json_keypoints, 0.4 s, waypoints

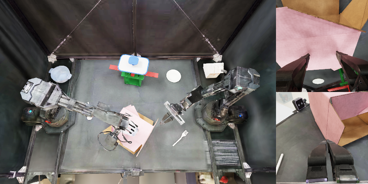R -64 -145 76, -53 76 -37, 81 58 2, 0. L -90 45 152, 15 -10 -98, 56 83 0, 58. Camera -308 4 1033, 42 -2 -91, -2 -100 1
{"right": {"points": [0.1, -236.3, 120.7, -71.8, -150.9, 75.7, -55.5, -139.3, 76.1]}, "left": {"points": [-108.1, 57.6, 270.3, -68.5, 77.3, 152.1, -112.5, 12.9, 152.4]}}

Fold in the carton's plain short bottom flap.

{"right": {"points": [-3.4, -235.7, 114.1, -74.6, -150.3, 67.8, -58.1, -139.0, 67.7]}, "left": {"points": [-105.0, 58.0, 263.4, -64.9, 80.6, 145.9, -108.3, 15.5, 144.6]}}
